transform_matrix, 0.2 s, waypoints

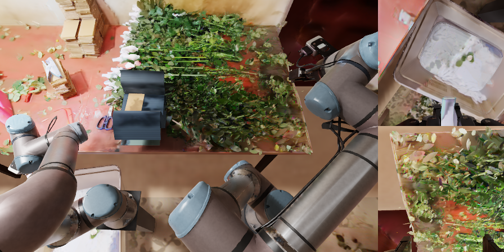R 378 -365 1214, 50 -1 -87, 1 100 -1, 88. L 147 645 858, -19 24 -95, -78 -63 0, 18. Camera -127 3 1795, 47 2 -88, 4 -100 0
right matrix: -0.867 0.005 0.499 0.378 -0.002 1.000 -0.014 -0.365 -0.499 -0.013 -0.867 1.214; gripper: 0.088
left matrix: 0.596 -0.779 -0.194 0.147 -0.741 -0.627 0.241 0.645 -0.309 0.000 -0.951 0.858; gripper: 0.018

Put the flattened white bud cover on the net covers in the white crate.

left matrix: 0.571 -0.800 -0.183 0.062 -0.764 -0.600 0.239 0.659 -0.301 0.004 -0.954 0.778; gripper: 0.000
